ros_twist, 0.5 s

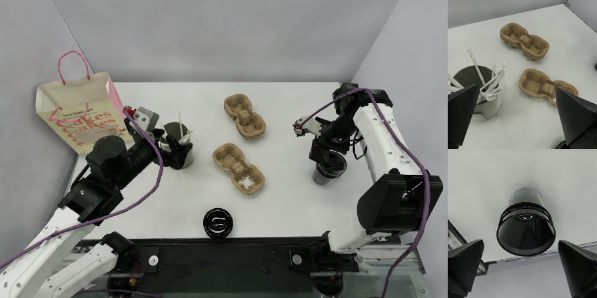R 281 -327 166, 4 15 -99, 96 -29 0, 95. L 262 138 291, 83 -53 -16, -52 -84 15, 95. Camera -112 10 854, 52 -1 -86, 0 -100 1

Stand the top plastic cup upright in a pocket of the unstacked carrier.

right_twist: {linear: {x: -0.002, y: -0.038, z: -0.003}, angular: {x: -0.08, y: 0.02, z: -0.06}}
right_gripper: {position: 0.095}
left_twist: {linear: {x: 0.000, y: 0.000, z: 0.000}, angular: {x: 0.00, y: 0.00, z: 0.00}}
left_gripper: {position: 0.095}
